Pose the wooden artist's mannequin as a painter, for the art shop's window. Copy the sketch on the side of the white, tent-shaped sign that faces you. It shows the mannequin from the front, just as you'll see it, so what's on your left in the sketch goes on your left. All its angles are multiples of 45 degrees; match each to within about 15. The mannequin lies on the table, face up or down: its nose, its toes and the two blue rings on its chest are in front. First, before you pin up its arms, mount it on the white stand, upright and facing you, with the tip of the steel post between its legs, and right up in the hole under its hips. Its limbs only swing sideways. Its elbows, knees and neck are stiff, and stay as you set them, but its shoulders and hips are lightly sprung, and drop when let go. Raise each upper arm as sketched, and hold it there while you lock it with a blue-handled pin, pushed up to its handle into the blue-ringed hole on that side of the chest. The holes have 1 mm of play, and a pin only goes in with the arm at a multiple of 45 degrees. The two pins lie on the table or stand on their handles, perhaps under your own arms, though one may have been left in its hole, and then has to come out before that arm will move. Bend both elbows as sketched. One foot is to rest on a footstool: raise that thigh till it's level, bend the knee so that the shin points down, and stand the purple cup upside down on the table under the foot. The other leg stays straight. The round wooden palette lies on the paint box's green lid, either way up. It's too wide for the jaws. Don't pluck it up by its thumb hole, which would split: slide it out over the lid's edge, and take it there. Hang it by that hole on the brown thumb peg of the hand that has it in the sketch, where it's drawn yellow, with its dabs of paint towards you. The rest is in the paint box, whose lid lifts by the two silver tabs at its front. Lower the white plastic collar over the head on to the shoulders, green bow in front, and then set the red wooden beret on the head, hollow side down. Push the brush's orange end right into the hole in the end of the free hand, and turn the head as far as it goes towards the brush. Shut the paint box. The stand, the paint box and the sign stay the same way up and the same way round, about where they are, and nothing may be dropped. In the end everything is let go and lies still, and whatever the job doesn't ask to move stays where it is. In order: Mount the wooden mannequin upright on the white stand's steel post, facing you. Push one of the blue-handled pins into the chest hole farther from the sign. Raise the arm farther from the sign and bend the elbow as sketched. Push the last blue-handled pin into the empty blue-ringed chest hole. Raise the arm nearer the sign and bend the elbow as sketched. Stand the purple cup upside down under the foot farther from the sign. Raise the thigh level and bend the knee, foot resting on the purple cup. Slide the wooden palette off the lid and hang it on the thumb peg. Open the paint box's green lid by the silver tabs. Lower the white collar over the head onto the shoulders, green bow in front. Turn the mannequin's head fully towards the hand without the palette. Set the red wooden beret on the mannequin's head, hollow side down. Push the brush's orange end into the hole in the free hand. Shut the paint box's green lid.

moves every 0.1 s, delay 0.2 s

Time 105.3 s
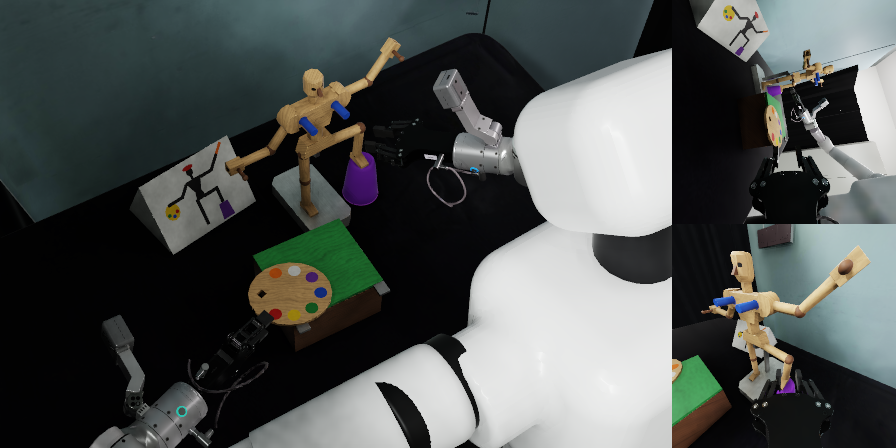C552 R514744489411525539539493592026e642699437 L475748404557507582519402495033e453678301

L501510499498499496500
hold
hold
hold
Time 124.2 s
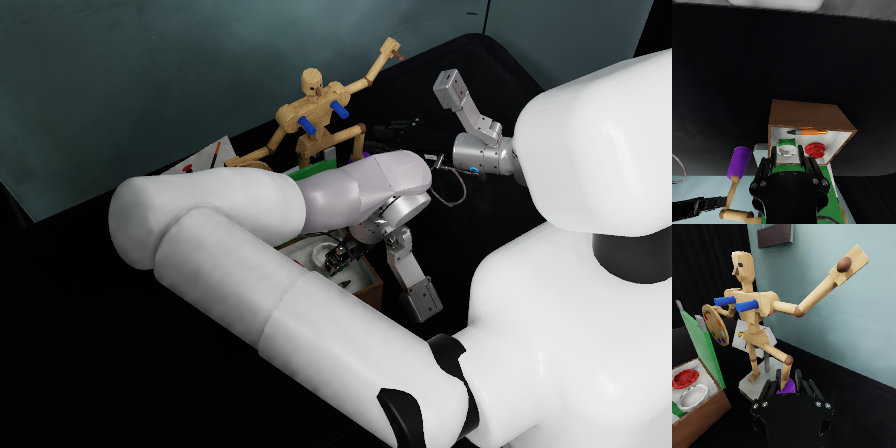C552 R514744489411525539539493592026e642699437 L504758434478594526420498440041e460656373

L498506502
L498507501
L498508501
L498508501
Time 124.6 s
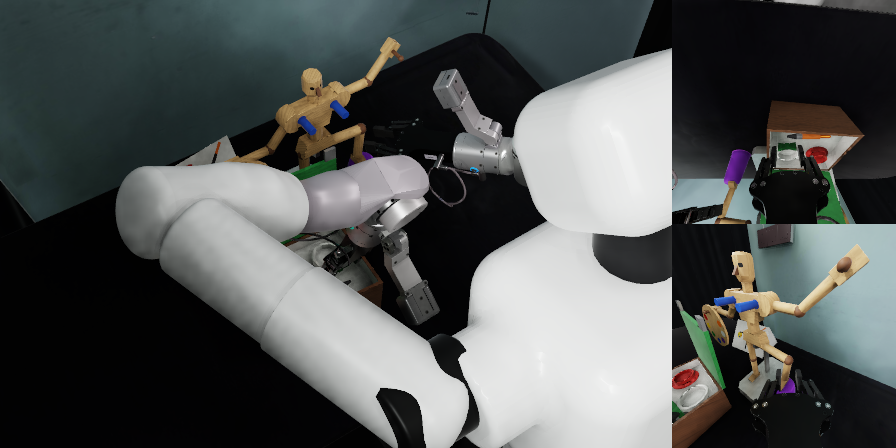C552 R514744489411525539539493592026e642699437 L503761435478594526420498440041e462655375

L500505501e503498504
L500503500e503496503
hold
L499500500500501501485
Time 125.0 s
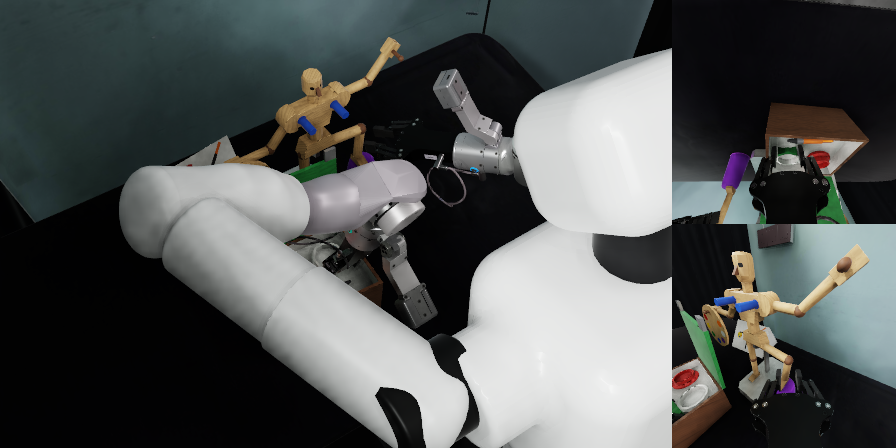C552 R514744489411525539539493592026e642699437 L503763435478594526420498440041e463656376

L500500501500501500485
L500500501500500500489
L499500500500500500491
L500500500500500500492
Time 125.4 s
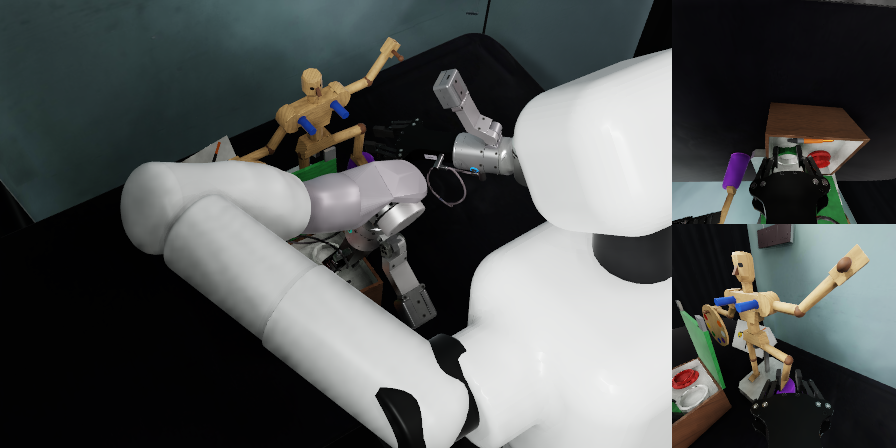C552 R514744489411525539539493592026e642699437 L503763435478594526420498440035e463655376

L500500500500500500492
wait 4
L500486500
L500471500
L502456502501500501490
L503449502
L504444505502501502490
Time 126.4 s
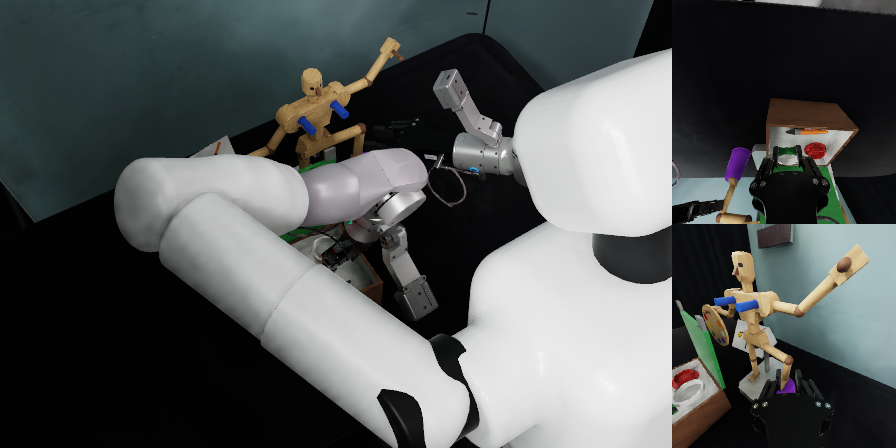C552 R514744489411525539539493592026e642699437 L503756434477594525420497440035e462650374

L503442508e509458492
L501442513501500502490e514455494
L497441519500501503490
L495443523500501503490
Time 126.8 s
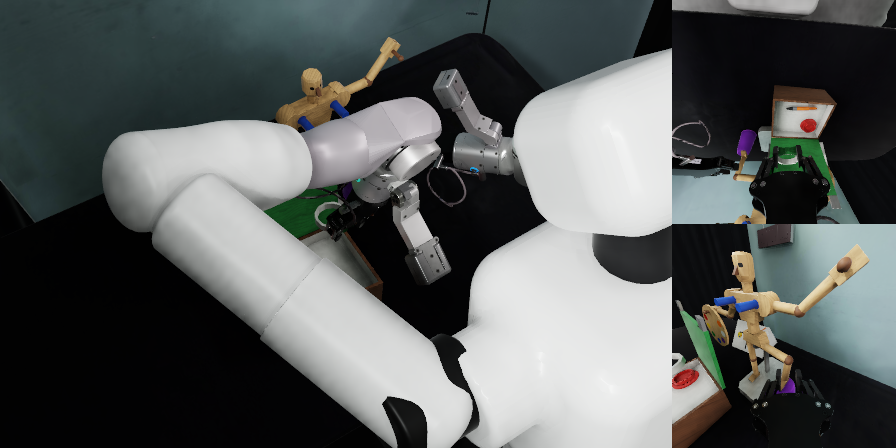C552 R514744489411525539539493592026e642699437 L504735435476594525420496440035e463637371

L495444525500500502490
L495447528e521469498
L494448531500501500490e524468499
L489452537502502500490
